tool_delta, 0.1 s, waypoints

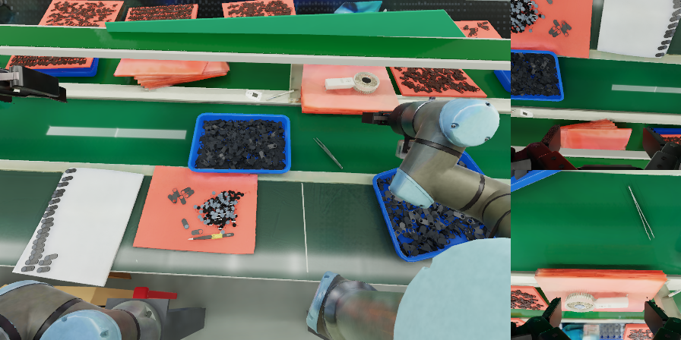R 347 563 453, 2 76 65, -100 0 3, 88. L -371 322 309, 0 87 50, -100 0 -1, 88. Camera 755, -1 89 46, 100 1 0

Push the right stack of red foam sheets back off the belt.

R513504601500497500500
